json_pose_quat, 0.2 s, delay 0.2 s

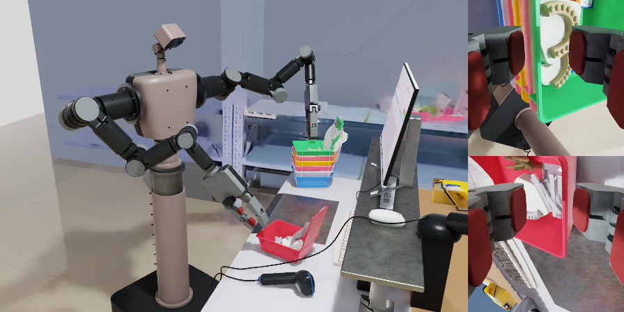R 576 -42 102, 49 40 -78, -85 2 -52, 48. L 341 669 223, 33 -35 -87, 57 -66 48, 46. Base. Head 16 48. Camera 1479 -1177 900, -63 70 -34, 74 67 0
{"right": {"position": [0.576, -0.042, 0.102], "rotation": [0.330, -0.698, 0.634, -0.048], "gripper": 0.048}, "left": {"position": [0.341, 0.669, 0.223], "rotation": [0.231, 0.906, 0.340, 0.098], "gripper": 0.046}, "base": [0.000, 0.000, 0.000], "head": [0.277, 0.835]}

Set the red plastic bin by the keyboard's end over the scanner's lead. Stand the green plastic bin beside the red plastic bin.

{"right": {"position": [0.576, -0.004, 0.060], "rotation": [0.323, -0.693, 0.642, -0.055], "gripper": 0.044}, "left": {"position": [0.347, 0.665, 0.191], "rotation": [0.242, 0.904, 0.339, 0.098], "gripper": 0.044}, "base": [0.000, 0.000, 0.001]}
